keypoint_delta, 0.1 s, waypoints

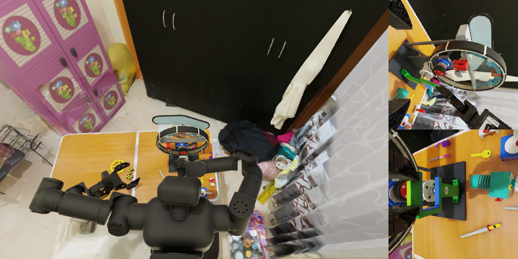R -54 1260 526, -3 87 50, -100 -1 -5, 43. L -317 1197 449, 74 28 61, 64 0 -77, 105. Camera 1521, 2 85 52, 100 -2 0

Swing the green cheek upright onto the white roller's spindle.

R500503502458499497545500501 L500500500497500504503500497
